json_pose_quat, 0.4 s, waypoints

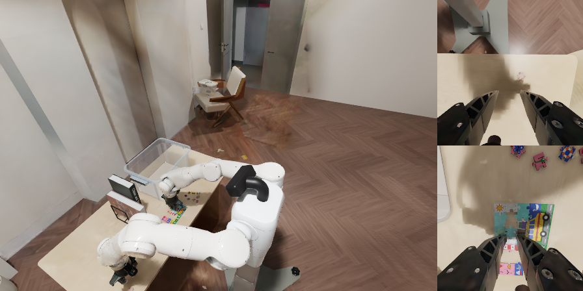R 533 -26 15, 2 1 -100, -99 -13 -2, 24. L 419 393 72, 0 0 -100, -11 99 0, 39. Camera -158 501 1169, 43 -67 -61, -84 -54 0
{"right": {"position": [0.533, -0.026, 0.015], "rotation": [0.008, -0.752, 0.659, -0.004], "gripper": 0.024}, "left": {"position": [0.419, 0.393, 0.072], "rotation": [0.001, 0.053, -0.999, 0.000], "gripper": 0.039}}

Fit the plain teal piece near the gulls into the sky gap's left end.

{"right": {"position": [0.535, -0.031, 0.018]}, "left": {"gripper": 0.040}}
